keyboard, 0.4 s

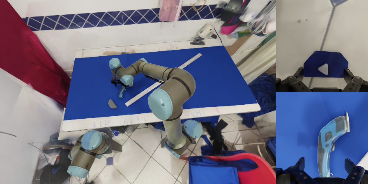R -165 934 545, 0 100 0, 96 0 -28, 87. L -592 1862 66, 0 100 0, -39 0 -92, 87. Camera 1021, -2 88 47, 100 2 0

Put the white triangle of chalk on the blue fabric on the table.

L> f5 w1 x40
